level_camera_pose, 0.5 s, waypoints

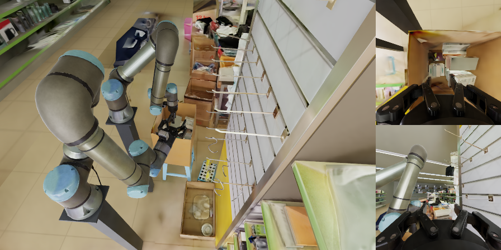R -49 719 686, 39 -18 90, 92 0 -40, 80. L -107 1064 1001, 0 100 0, 15 0 99, 57. Camera 2009, 0 75 66, 100 0 0
R488680421539482590592500460080 L473766500500600500515500599057

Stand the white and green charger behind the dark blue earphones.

done
